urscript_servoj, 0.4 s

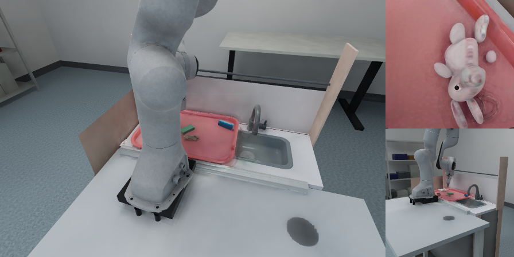R joints -53 19 55 -165 -47 165 -50, 282 112 79, -11 8 -99, 59 81 0, 75. Camera -404 -233 541, 76 26 -60, 32 -95 0
servoj([-0.9189, 0.3335, 0.9647, -2.8869, -0.8233, 2.8880, -0.8779])
rq_move(9)

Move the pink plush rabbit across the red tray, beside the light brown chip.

servoj([-0.7514, 0.4622, 0.8020, -2.8480, -0.8610, 2.9216, -0.7651])
rq_move(8)
